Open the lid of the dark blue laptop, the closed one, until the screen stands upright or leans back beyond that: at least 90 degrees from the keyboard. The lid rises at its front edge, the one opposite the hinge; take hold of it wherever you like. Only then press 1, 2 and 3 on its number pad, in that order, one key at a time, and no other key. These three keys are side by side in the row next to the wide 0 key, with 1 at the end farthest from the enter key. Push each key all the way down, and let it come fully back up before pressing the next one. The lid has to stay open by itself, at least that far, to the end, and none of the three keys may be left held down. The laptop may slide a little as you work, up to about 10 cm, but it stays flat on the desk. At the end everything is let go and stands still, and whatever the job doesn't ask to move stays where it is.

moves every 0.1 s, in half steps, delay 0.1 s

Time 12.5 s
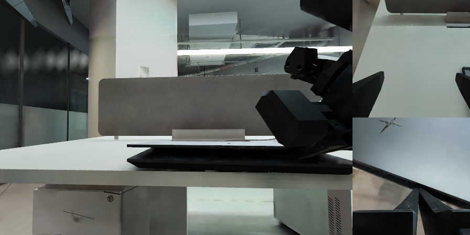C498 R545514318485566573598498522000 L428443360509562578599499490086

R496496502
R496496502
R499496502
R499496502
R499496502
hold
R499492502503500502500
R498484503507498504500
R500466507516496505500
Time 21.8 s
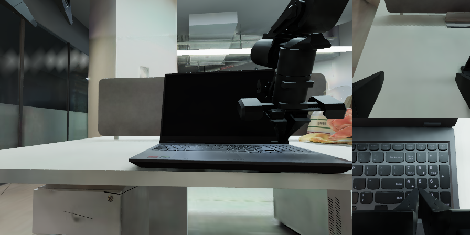C498 R561513355507589546599499486000 L428443360509562578599499490086

R504514498
R501514498
R501512498
R500512500
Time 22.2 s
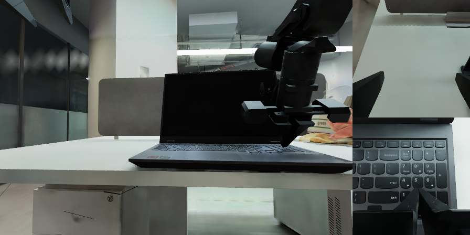C498 R561516355507589546599500486000 L428443360509562578599499490086

R500510500
R501508498
R501508498
R501508498
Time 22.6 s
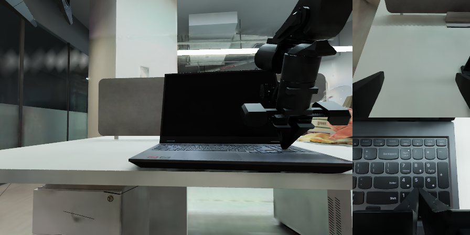C498 R561516355507588546599500486000 L428443360509562578599499490086

R501506498
R501506498
R501492498
R501480498
R513480498
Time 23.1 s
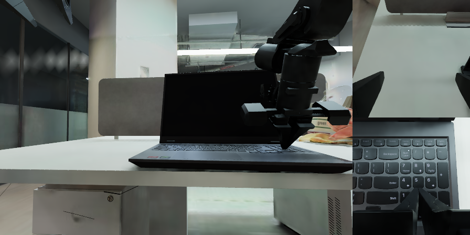C498 R561514354507589546599499486000 L428443360509562578599499490086

R525486497
R523500497
R511510497
R503512499
